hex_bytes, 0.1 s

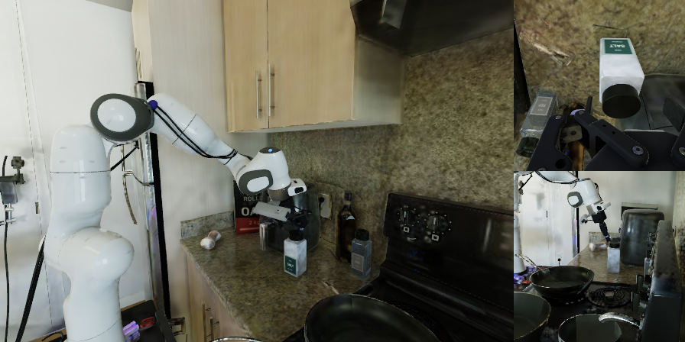R 126 347 801, 25 92 29, -74 -2 68, 88. Camera 530, 0 14 99, 100 2 0

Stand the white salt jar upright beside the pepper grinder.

7FF806875800800800016
